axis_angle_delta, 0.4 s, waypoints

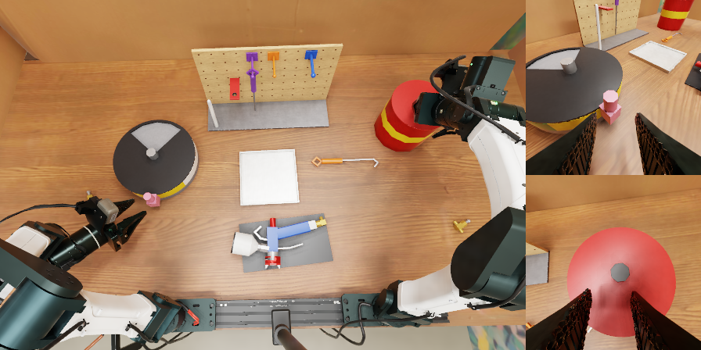R 451 -366 172, 60 -5 -80, -12 -99 -2, 42. L 242 341 89, 65 -64 -41, -69 -72 4, 42. Camera 68 26 801, 34 0 -94, -3 -100 -1

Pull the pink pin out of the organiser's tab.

right position: 0.7 -0.5 0.9; rotation: -0.70 -0.71 0.03 1.7; gripper: 4.2
left position: 0.3 0.7 0.3; rotation: 0.58 -0.74 0.34 1.4; gripper: 4.1
